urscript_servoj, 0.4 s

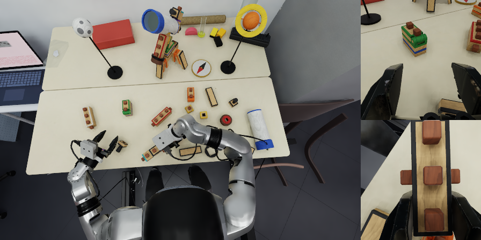R joints -68 -28 58 -3 12 35 72, 219 57 64, -29 49 -83, 83 55 4, 31. L joints 11 40 32 -10 -31 20 -53, 257 274 88, 86 -42 -30, -43 -90 1, 52. Camera 138 0 703, 27 -1 -96, -5 -100 0
servoj([-1.1932, -0.4918, 1.0196, -0.0600, 0.2049, 0.6049, 1.2575]) # right
rq_move(157) # right
servoj([0.1940, 0.6989, 0.5663, -0.1658, -0.5421, 0.3431, -0.9201]) # left
rq_move(92) # left

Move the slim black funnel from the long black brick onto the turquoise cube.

servoj([-1.0859, -0.7717, 0.6310, -0.2961, 0.4459, 0.6243, 1.2796]) # right
rq_move(193) # right
servoj([0.1153, 0.6567, 0.5392, -0.2339, -0.7407, 0.2092, -1.2184]) # left
rq_move(93) # left
